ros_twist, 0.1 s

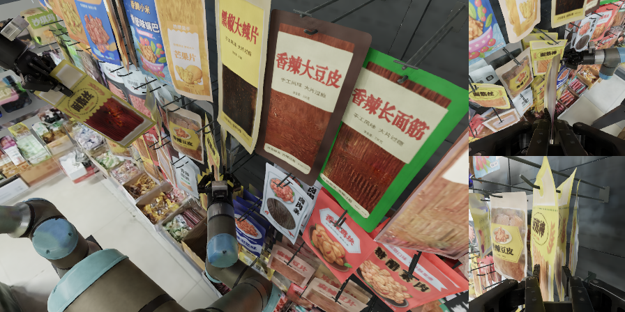R 482 49 1129, 68 72 -14, 73 -69 0, 31. L 243 346 1419, 45 -40 -80, -67 -74 0, 2. Camera 93 -370 1816, 50 45 -73, 67 -74 1

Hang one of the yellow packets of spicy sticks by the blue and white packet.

right_twist: {linear: {x: 0.010, y: 0.075, z: -0.001}, angular: {x: 0.00, y: 0.00, z: -0.03}}
right_gripper: {position: 0.024}
left_twist: {linear: {x: 0.000, y: 0.000, z: 0.000}, angular: {x: 0.00, y: 0.00, z: 0.00}}
left_gripper: {position: 0.000}
